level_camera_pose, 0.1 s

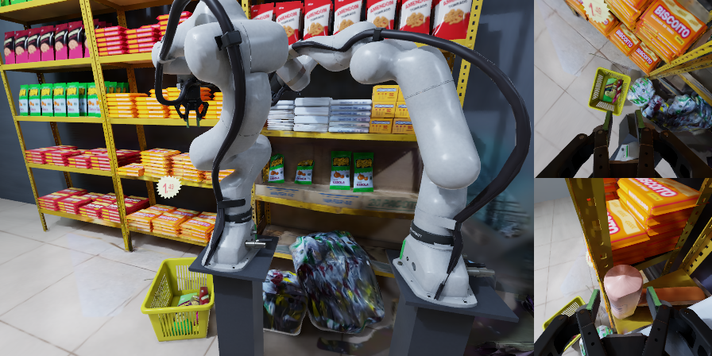R -38 -1 1312, -67 53 51, 60 -1 80, 71. L -315 88 1072, -10 95 28, 91 -3 42, 38. Camera 1032, 0 29 96, 100 1 0
R491500578433553551560499580071 L421522518490595528591497542038

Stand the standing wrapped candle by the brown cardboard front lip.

R490500579432553551560500580060
